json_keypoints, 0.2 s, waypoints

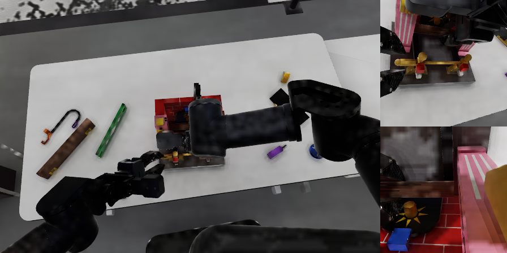R 471 -31 53, 54 -6 -84, 84 -10 54, 19. L 355 116 102, 39 -54 -75, -86 8 -50, 24. Camera 141 58 925, 35 -7 -93, -19 -98 0
{"right": {"points": [406.1, -24.2, 153.5, 454.3, -29.6, 42.0, 487.1, -33.3, 63.3]}, "left": {"points": [308.7, 179.9, 192.1, 336.1, 117.3, 91.1, 373.9, 114.0, 112.9]}}

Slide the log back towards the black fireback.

{"right": {"points": [409.5, -25.8, 149.7, 467.4, -32.2, 44.2, 483.9, -34.0, 55.3]}, "left": {"points": [309.9, 179.9, 192.5, 336.0, 117.5, 90.9, 374.3, 113.5, 112.9]}}
